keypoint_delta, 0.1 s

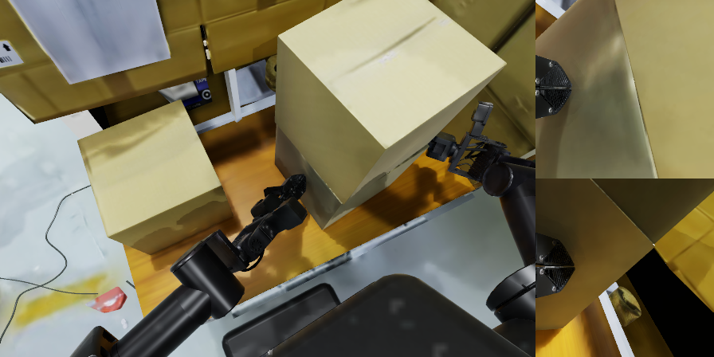R 320 731 437, -86 18 48, 48 64 60, 0. L 79 728 286, 50 41 76, 67 37 -64, 0. Camera 896, 0 93 37, 100 0 0

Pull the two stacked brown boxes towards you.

R492499500496498494495499494 L511493494508496495508497496
